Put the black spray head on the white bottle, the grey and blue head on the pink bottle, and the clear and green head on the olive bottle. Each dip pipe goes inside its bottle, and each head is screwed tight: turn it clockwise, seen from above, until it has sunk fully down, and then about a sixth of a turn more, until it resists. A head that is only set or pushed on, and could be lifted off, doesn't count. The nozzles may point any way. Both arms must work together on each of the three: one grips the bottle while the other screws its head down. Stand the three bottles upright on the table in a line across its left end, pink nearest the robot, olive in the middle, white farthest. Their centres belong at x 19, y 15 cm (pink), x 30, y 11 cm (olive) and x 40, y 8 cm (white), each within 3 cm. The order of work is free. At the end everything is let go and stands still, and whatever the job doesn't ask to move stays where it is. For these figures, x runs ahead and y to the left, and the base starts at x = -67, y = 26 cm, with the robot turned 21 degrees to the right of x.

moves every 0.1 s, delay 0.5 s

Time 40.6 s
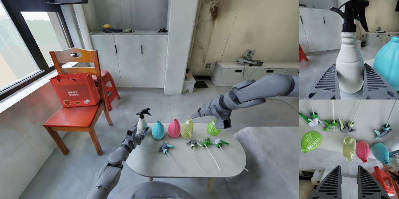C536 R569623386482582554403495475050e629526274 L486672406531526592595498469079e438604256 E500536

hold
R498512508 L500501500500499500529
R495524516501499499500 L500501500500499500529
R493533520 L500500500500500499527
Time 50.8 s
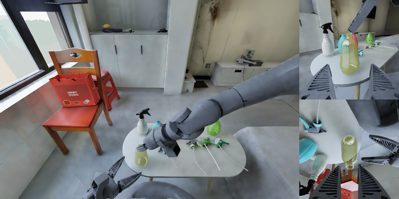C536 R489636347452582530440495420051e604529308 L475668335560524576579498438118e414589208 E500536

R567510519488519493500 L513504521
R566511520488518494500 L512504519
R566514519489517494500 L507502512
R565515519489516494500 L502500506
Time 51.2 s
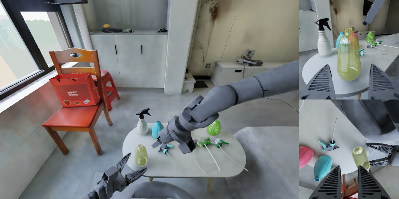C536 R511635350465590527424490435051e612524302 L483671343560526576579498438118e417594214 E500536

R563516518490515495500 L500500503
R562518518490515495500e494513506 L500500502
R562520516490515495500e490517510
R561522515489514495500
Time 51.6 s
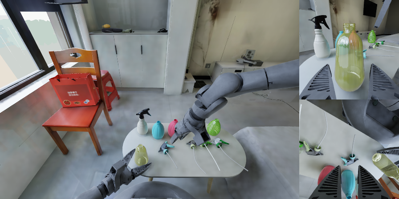C536 R539641358480596518409489459051e615524299 L488673350560526576579498438118e420597220 E500536

R556520514490513496500
R551519513491512496500
R538515508493509497500
R527512505495505497500
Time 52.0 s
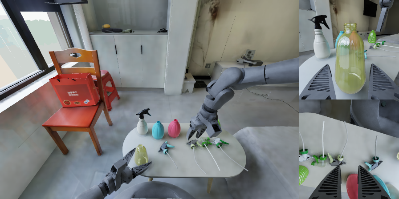C536 R565647366490599509402492481051e613526300 L488673351560526576579498438118e420598220 E500536

R512507501497502498500
R503503498
R498501497
R499501498
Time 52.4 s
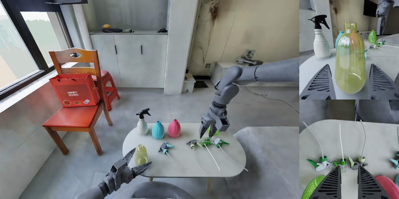C536 R588654373495600498400495499051e606532306 L488673351560526576579498438118e421598220 E500536

R498501498
R498501498
R498500498
R498500499
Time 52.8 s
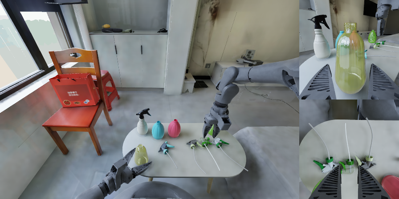C536 R593657374498600495400498502051e601536310 L488673351560526576579498438118e421598220 E500536

hold
hold
hold
R501508490500496501474 L500501500500500500460
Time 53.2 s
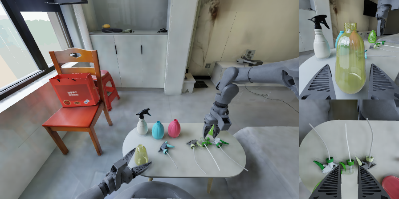C536 R593657373498600495400498502051e601536310 L488673351560526576579498438118e421598220 E500536

R502516480500491501474 L500501500500500500460
R504524477501490500488 L500501500500500500460
R503528479501490500500 L500502499500500500460
R503529487500494500500 L500501499500500500460
R502528493 L500501499500500500460
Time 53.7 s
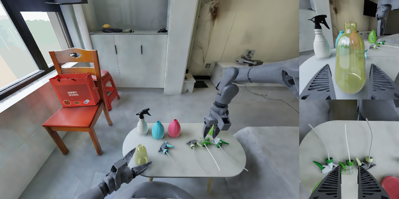C536 R592657372498600494400498501044e602536309 L488673351560526576579498438109e421598221 E500536

R502526498
R502524499
R502515499
R502506500
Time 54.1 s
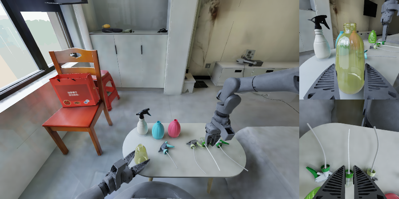C536 R593665365498600494401497489024e607537305 L488673351560525576579498438085e421598221 E500536

R503502502
R503501502
R503501501
R503501501
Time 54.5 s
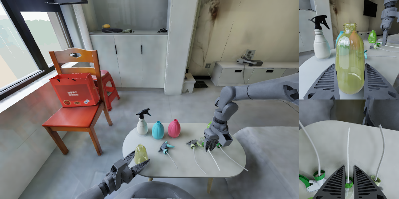C536 R592675363497600493401497488024e605542305 L488673351560525576579498438085e421598221 E500536

R502501501
hold
hold
hold
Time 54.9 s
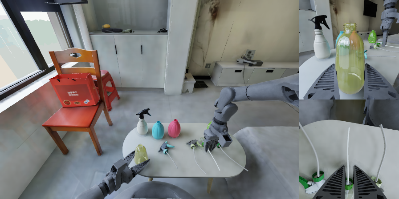C536 R592676363497600493401497488024e605543305 L488673351560525576579498438085e421598221 E500536

hold
hold
R500500500500500500475
R500500500500500500475
R500500500500500500492
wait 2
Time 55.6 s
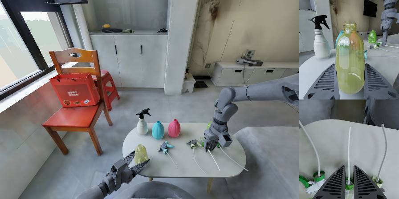C536 R593676363498600494401497488024e605543305 L488673351560525576579498438085e421598221 E500536

hold
R508500498501499500497
R515499497
R512499498
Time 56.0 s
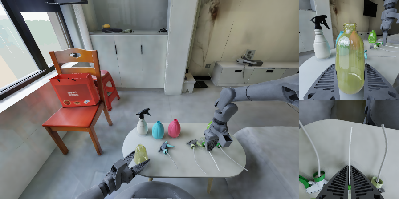C536 R593676363498600494401497488003e605543305 L488673351560525576579498438085e421598221 E500536

R503498501
R500499501
R500499502
hold
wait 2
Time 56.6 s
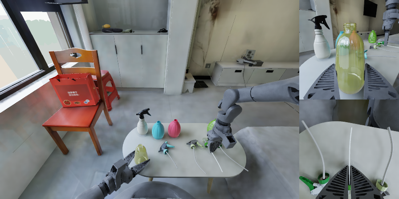C536 R597677362498600494401497487003e607543304 L488673351560525576579498438085e421598221 E500536

hold
R500499500500500500537
R500499500500500500537
R500500500500500500527
R500501499500500500505
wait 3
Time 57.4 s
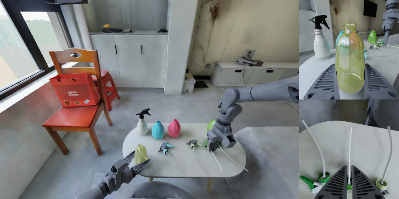C536 R597676362498600495401497487023e607542304 L488673351560525576579498438085e421598221 E500536

R499501506500503500500
R498501512499505500500
R494502514499507501500
R492503514499508501500
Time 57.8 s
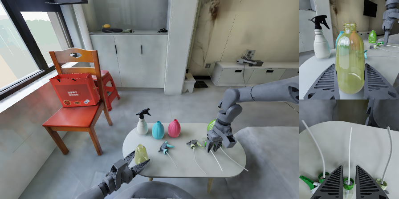C536 R597676362498600495401497487038e607543304 L488673351560525576579498438085e421598221 E500536

R493503513499508501500
R492503512499507501500
R493503505499503501500
R493502500
R496501498
